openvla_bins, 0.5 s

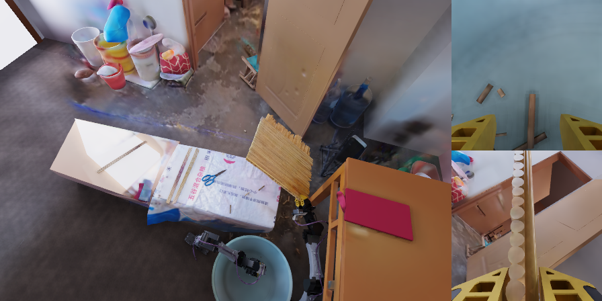R 440 277 1304, -38 -92 12, 52 -32 -79, 17. L 224 817 1506, 61 57 55, -32 81 -49, 45. Camera 1772, 0 -53 -85

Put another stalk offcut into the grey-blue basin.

128 128 128 128 128 128 0 101 63 110 146 95 66 127
